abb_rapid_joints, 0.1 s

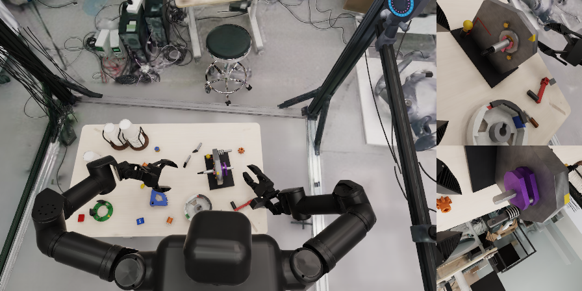R joints 103 -125 -40 -110 -15 1 -53, 408 -139 89, 79 57 -21, 48 -36 80, 45. L joints 85 107 51 -100 20 -31 -33, 360 194 134, 4 -75 -66, -86 31 -40, 94. Camera 48 -5 1288, 38 0 -93, 0 -100 -1
T_ROB_R: MoveAbsJ [102.7,-124.6,-40.4,-110.0,-15.0,0.5,-53.2], vmax, fine, tool0;
T_ROB_R: g_MoveTo 45.0;
T_ROB_L: MoveAbsJ [84.9,106.8,51.3,-99.5,19.8,-30.7,-32.9], vmax, fine, tool0;
T_ROB_L: g_MoveTo 94.4;

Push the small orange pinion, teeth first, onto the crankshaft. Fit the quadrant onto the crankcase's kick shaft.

T_ROB_R: MoveAbsJ [101.0,-122.7,-41.9,-111.1,-23.6,-3.0,-47.0], vmax, fine, tool0;
T_ROB_R: g_MoveTo 45.4;
T_ROB_L: MoveAbsJ [79.3,104.1,51.5,-106.0,16.4,-21.6,-41.2], vmax, fine, tool0;
T_ROB_L: g_MoveTo 94.3;
